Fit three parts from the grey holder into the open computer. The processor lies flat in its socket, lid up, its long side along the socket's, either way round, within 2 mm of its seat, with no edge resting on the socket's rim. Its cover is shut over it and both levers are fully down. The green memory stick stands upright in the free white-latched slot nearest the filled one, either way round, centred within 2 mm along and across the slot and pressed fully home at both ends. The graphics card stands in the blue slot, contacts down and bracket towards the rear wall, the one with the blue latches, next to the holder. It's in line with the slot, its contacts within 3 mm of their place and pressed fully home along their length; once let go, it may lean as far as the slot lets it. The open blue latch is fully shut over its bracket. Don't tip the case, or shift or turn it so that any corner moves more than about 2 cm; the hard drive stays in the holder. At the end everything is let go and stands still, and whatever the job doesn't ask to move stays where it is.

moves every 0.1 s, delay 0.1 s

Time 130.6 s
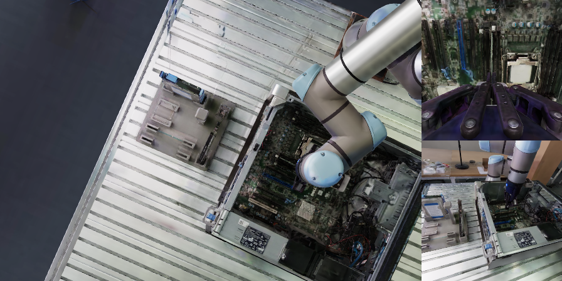C587 R563852249504600498457499410001

R501505501
R501504501
R501503501
R501503501
R501502501
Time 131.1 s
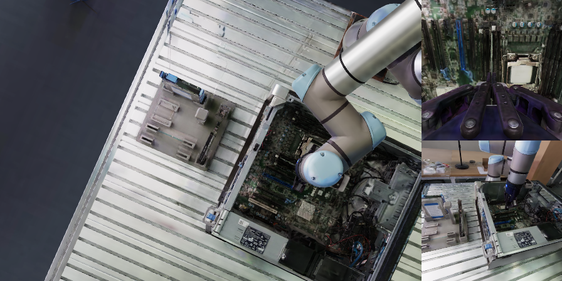C587 R563853249504600498457500410001

R501502501
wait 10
R500500499
R500501499
R500502499
R500503499
R500504499
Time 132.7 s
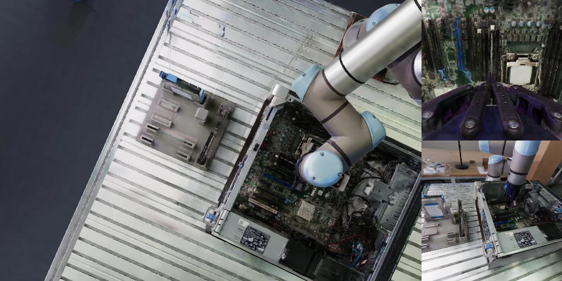C587 R563854249504600498457500410001

R500504500
R501505500
R501505500
R501505500
R501504500
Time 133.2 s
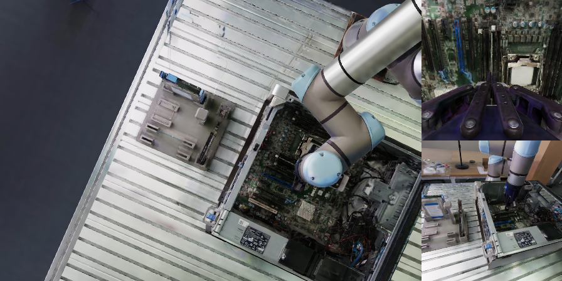C587 R563855249504600498457500410001

R501503500
R501502501
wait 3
R500501500
R500502500
R500503500
R500502501
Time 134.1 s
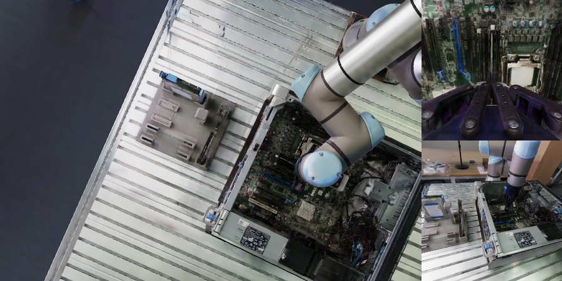C587 R563856249504600498457500410001

R500502501
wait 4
R500500500
R500501499
R500502499
R500502499
R500502499
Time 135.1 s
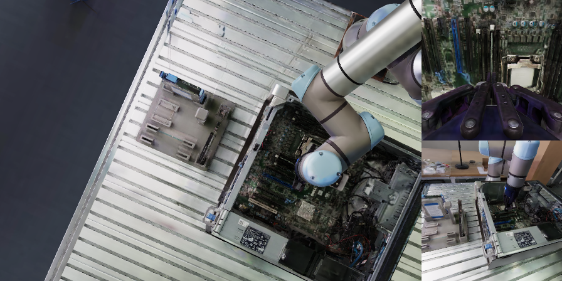C587 R563857249504600498457500410001

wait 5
R500500501
R500501501
hold
hold
hold
hold
R499501500
R498501499
R499501499
hold
hold
